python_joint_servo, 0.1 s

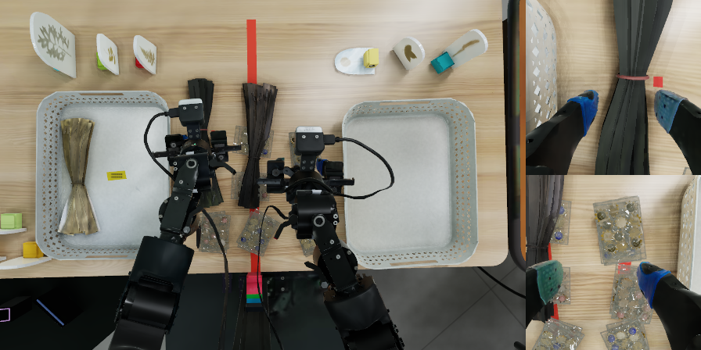R joints 13 7 -24 88 8 -25 -73, 322 -96 98, 40 -1 -92, -3 -100 -1, 60. L joints -32 1 23 40 -15 21 48, 379 105 19, 36 9 -93, 7 -100 -6, 47. Camera 302 -13 855, 0 -1 -100, -3 -100 1
right.servo_j([0.220, 0.117, -0.414, 1.541, 0.146, -0.431, -1.266])
right.gripper.move(0.060)
left.servo_j([-0.551, 0.023, 0.401, 0.705, -0.264, 0.363, 0.843])
left.gripper.move(0.047)

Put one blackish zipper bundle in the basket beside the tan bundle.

right.servo_j([0.228, 0.128, -0.431, 1.540, 0.156, -0.448, -1.266])
left.servo_j([-0.559, 0.019, 0.428, 0.693, -0.302, 0.364, 0.832])
left.gripper.move(0.003)
